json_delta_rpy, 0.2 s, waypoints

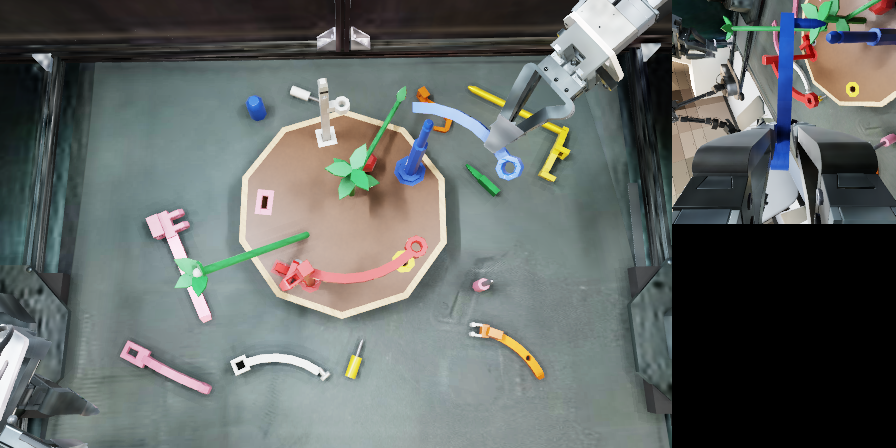R 180 -139 268, -48 68 -55, 32 -44 -84, 9. L -76 248 212, -20 -46 -87, 93 -37 -1, 24. Camera 2 5 718, 22 1 -98, -1 -100 -1

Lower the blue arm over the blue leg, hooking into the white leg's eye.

{"right": {"position": {"x": 23.3, "y": 23.5, "z": 9.0}, "rotation": {"roll": 10.1, "pitch": 6.3, "yaw": 3.6}, "grip": 0.00}, "left": {"grip": 0.38}}
